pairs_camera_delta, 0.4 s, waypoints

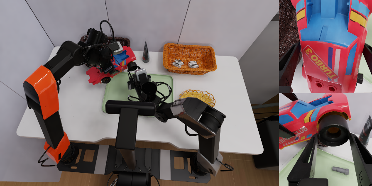R -27 -107 755, -36 -81 46, 93 -31 18, 45. L -124 -142 764, 35 -3 93, 47 87 -15, 90. Camera 799, 1 -49 -87

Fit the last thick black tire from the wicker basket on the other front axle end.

R: position x=-2 y=-3 z=+1 rotation rx=-0.9 ry=-0.2 rz=+0.1 grip=-15 | L: position x=+0 y=+0 z=+0 rotation rx=+0.0 ry=-0.1 rz=+0.0 grip=-40
